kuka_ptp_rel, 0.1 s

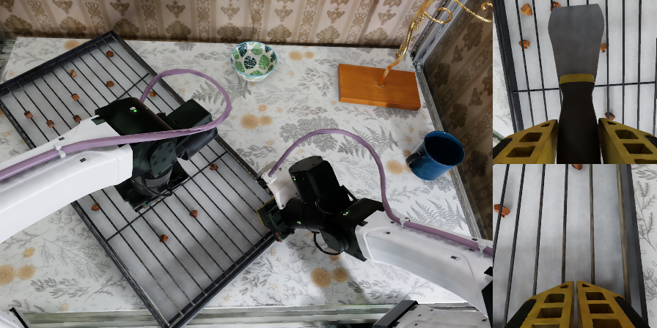R joints 31 81 30 -3 -14 -1, 249 -100 47, 36 51 -78, 65 -74 -18, 0. L joints -48 98 81 -72 -17 -81, 255 117 138, 21 20 -96, 61 -79 -3, 30. Camera -11 -5 727, 47 -8 -88, -3 -100 7

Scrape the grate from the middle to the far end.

R: PTP_REL {A1 0.00, A2 0.07, A3 -0.05, A4 0.12, A5 0.00, A6 0.00}
L: PTP_REL {A1 2.46, A2 0.79, A3 0.91, A4 0.78, A5 0.40, A6 2.26}
L: GRIP(0.0)
